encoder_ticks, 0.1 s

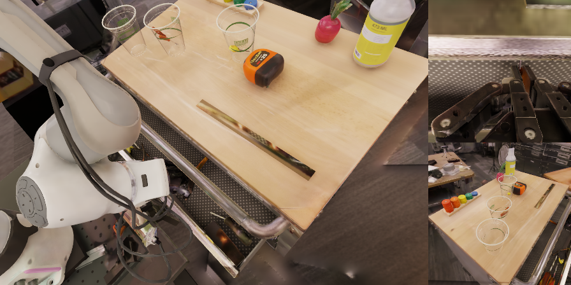R joints -116 -46 120 -163 146 128 -127, 348 -96 -96, 54 3 -84, -5 100 0, 9. Camera 320 -372 451, 20 46 -86, 71 -68 -20
731,1529,3410,192,3707,3500,602,9

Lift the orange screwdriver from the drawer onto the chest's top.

758,1539,3419,184,3731,3515,590,0
